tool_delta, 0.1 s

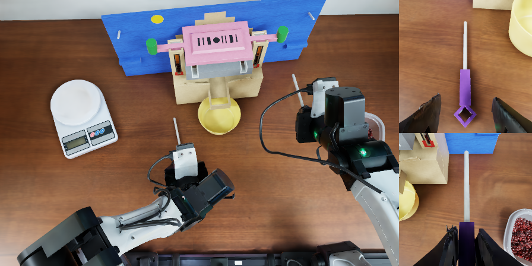R 238 704 307, -7 74 67, 99 0 11, 13. L -51 842 223, -15 66 73, 98 0 21, 52. Camera 895, -1 94 35, 100 1 0

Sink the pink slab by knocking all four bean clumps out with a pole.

R500500500500500500487 L499499521500499501501
